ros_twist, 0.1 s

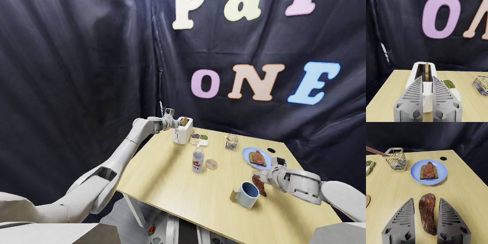R 268 -448 69, 59 -28 -76, -43 -90 0, 84. L 626 52 233, 83 -37 -42, -37 -93 9, 30. Base. Camera -119 25 660, 87 0 -50, 0 -100 0

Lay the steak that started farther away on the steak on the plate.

right_twist: {linear: {x: -0.032, y: 0.017, z: -0.002}, angular: {x: 0.00, y: 0.00, z: 0.00}}
right_gripper: {position: 0.085}
left_twist: {linear: {x: 0.000, y: 0.000, z: 0.000}, angular: {x: 0.00, y: 0.00, z: 0.00}}
left_gripper: {position: 0.031}
cmd_vel: {linear: {x: 0.000, y: 0.000}, angular: {z: 0.00}}
